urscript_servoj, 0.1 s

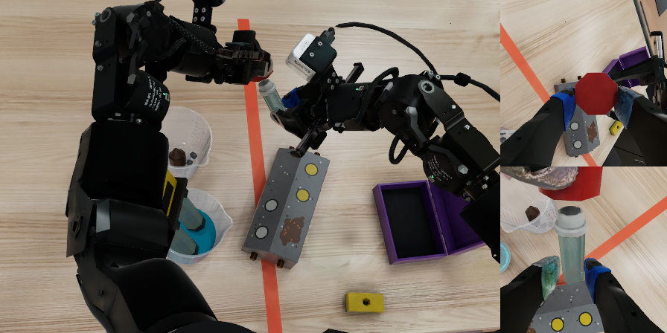R joints 38 20 -46 72 42 19 -48, 378 -3 150, 37 54 -76, 78 -62 -6, 20. L joints -50 -14 22 42 -71 -25 73, 412 36 199, 19 -79 -59, -43 -60 67, 32. Camera 1 202 865, 37 -20 -91, -8 -98 18
servoj([0.6661, 0.3539, -0.8043, 1.2563, 0.7292, 0.3283, -0.8449]) # right
rq_move(200) # right
servoj([-0.8805, -0.2501, 0.3899, 0.7397, -1.2467, -0.4368, 1.2788]) # left
rq_move(167) # left

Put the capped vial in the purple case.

rq_move(255) # right
servoj([-0.8741, -0.2432, 0.3866, 0.7031, -1.2582, -0.4738, 1.2749]) # left
rq_move(255) # left
